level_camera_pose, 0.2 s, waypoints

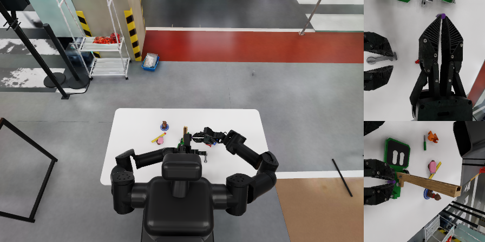R 94 1300 694, -74 59 32, 26 -19 95, 7. L 163 1333 588, 62 71 34, 79 -56 -26, 21. Camera 1384, 1 84 54, 100 -1 0
R523825423426559532526481595007 L541833397562571534579444474021

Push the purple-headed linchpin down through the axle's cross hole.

R522824423422557527529494596000 L540834397561572533579445474022
